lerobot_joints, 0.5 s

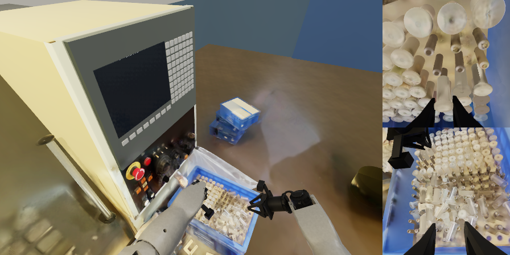R joints -5 -14 1 76 16 -22 68, 562 -185 241, 27 72 -64, 81 -53 -26, 30. L joints 29 9 -46 -51 -79 -5 64, 622 76 136, 19 14 -97, -75 66 -5, 19. Torso joints -45. Base. Camera 155 61 1049, 76 1 -65, -1 -100 -3
{"right_j1.pos": -4.8, "right_j2.pos": -14.4, "right_j3.pos": 1.5, "right_j4.pos": 75.9, "right_j5.pos": 15.9, "right_j6.pos": -22.5, "right_j7.pos": 68.1, "right_grip.pos": 34, "left_j1.pos": 29.0, "left_j2.pos": 8.7, "left_j3.pos": -46.2, "left_j4.pos": -51.2, "left_j5.pos": -78.9, "left_j6.pos": -4.9, "left_j7.pos": 63.7, "left_grip.pos": 21, "t1.pos": -44.9, "forward.pos": 0.0, "left.pos": 0.0, "turn_left.pos": 0.0}

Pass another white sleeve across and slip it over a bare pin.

{"right_j1.pos": -4.8, "right_j2.pos": -14.4, "right_j3.pos": 1.5, "right_j4.pos": 75.9, "right_j5.pos": 15.9, "right_j6.pos": -22.5, "right_j7.pos": 68.1, "right_grip.pos": 35, "left_j1.pos": 29.4, "left_j2.pos": 8.2, "left_j3.pos": -46.4, "left_j4.pos": -49.8, "left_j5.pos": -79.1, "left_j6.pos": -5.0, "left_j7.pos": 63.0, "left_grip.pos": 38, "t1.pos": -44.9, "forward.pos": 0.0, "left.pos": 0.0, "turn_left.pos": 0.0}
